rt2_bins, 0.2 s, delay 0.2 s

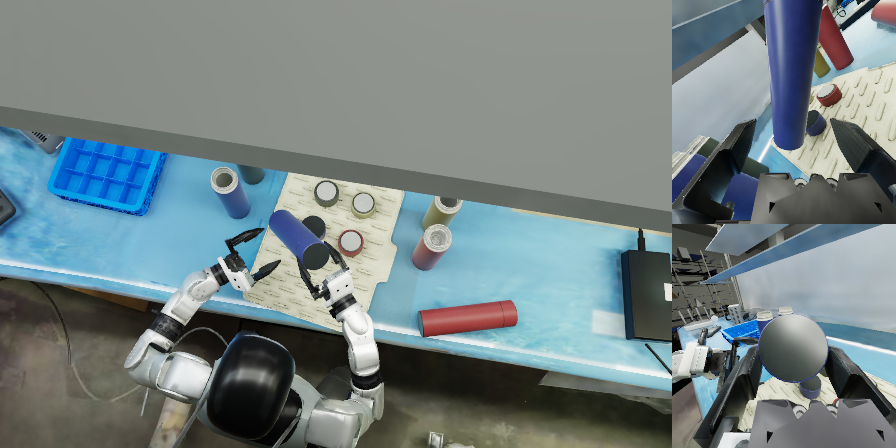R 303 3 216, 65 76 4, 76 -65 -8, 61. L 305 110 133, 76 -65 -4, -49 -53 -69, 84. Camera 53 -124 1328, 28 9 -96, 30 -95 0

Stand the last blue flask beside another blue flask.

0 128 128 128 128 128 128 192 145 112 129 128 127 128 0
